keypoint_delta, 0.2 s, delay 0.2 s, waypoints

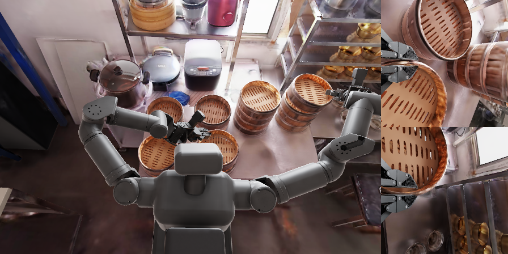R 728 911 736, 5 69 72, 99 8 -15, 14. L 89 1034 562, 64 69 35, 54 -7 -84, 13. Camera 1162, 0 86 50, 100 0 0

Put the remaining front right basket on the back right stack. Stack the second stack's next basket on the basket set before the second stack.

R488512501518502497490499501 L506512490490503513504501491
